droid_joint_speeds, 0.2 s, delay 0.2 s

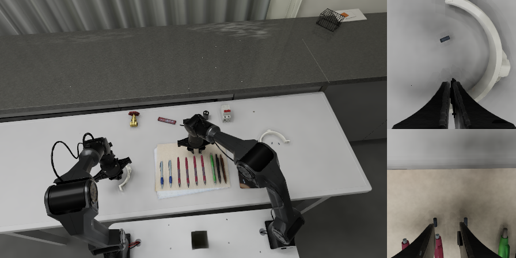R joints 39 123 -93 -2 64 42, 339 -17 34, -1 -1 -100, -1 -100 1, 19. L joints 4 94 -50 -3 48 -23, 250 303 38, -1 0 -100, 48 -87 0, 3. Camera -109 9 942, 52 -2 -85, -8 -100 -2

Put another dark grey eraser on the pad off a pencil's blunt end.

[-0.30, -0.25, 0.41, -0.02, -0.13, -0.16, 0.81, -0.50, 0.10, -0.20, 0.05, 0.07, -0.33, 1.00]
